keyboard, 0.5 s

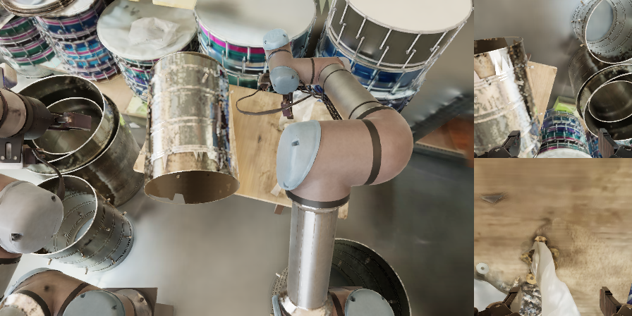R 217 856 683, 33 94 -8, 24 0 97, 88. L -366 521 366, 1 87 49, -100 1 0, 87. Camera 954, 1 88 48, 100 -1 0

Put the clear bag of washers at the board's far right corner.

R> a1 f2 x79
